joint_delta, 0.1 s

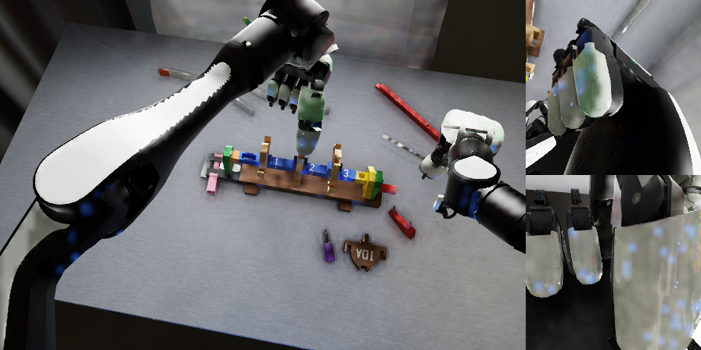R joints -28 -72 75 -76 -47 42, 526 -247 52, 24 42 -88, -85 53 2, 13, tips 39 92 66, 42 56 74, 24 77 -1, 40 74 -13, 55 71 -26. L joints -1 -107 119 13 65 34, 502 -1 148, -59 -33 -74, 79 -2 -62, 89, tips 13 -131 84, 17 -18 93, 15 -74 14, 32 -73 3, 49 -72 -7. Camera 152 16 750, 40 6 -92, 14 -99 0

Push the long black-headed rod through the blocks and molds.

R510608388451588517487t500500500i500500500r500500500 L501503499501500498505t500501500i500499500r500500500
